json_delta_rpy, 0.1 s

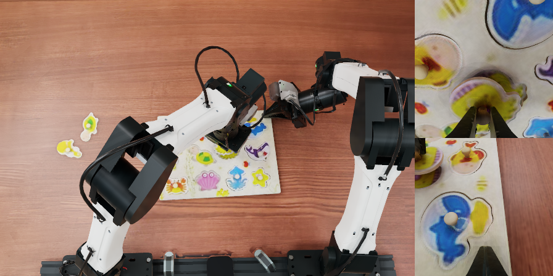R 373 -133 21, -6 83 -55, 100 2 -8, 0. L 294 -21 40, -1 -3 -100, -59 -80 3, 10. Camera 12 19 880, 33 0 -94, -2 -100 -1

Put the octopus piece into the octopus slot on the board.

{"left": {"position": {"x": -0.8, "y": 0.4, "z": -1.5}, "rotation": {"roll": 0.1, "pitch": 0.1, "yaw": 0.0}, "grip": 0.00}}
